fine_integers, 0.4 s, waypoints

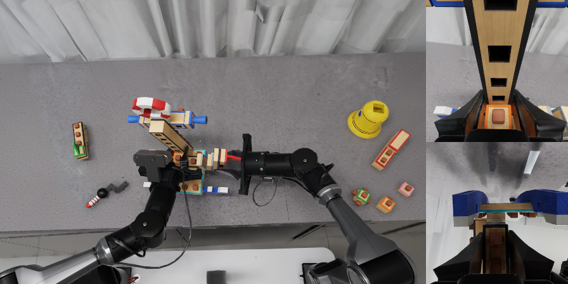R 276 -15 145, 17 88 -44, -98 11 -16, 31. L 304 87 181, 91 -20 -36, -14 -97 18, 31. Camera -6 -8 888, 42 1 -91, -2 -100 -2
27649,-1480,14495,-14820,15071,7384,3116,30403,8707,18057,24116,-272,16267,3134

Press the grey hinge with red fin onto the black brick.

27527,-1920,14239,-13214,12892,9154,0,30452,8762,18214,24070,-166,16296,0
